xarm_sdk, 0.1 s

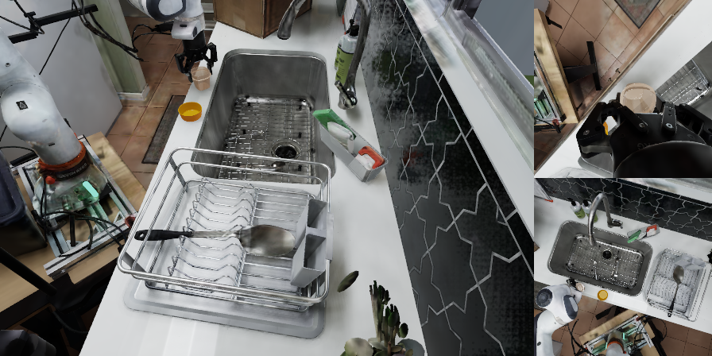R 496 3 291, 0 -1 -100, 100 -8 0, 73. Camera 28 -891 895, 43 49 -76, 76 -66 0
arm.set_servo_cartesian([496.2, 3.2, 290.7, 179.8, 0.7, 85.2])
arm.set_gripper_position(700)

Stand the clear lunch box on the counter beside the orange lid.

arm.set_servo_cartesian([496.8, 6.5, 288.6, 180.1, 0.0, 85.0])
arm.set_gripper_position(311)
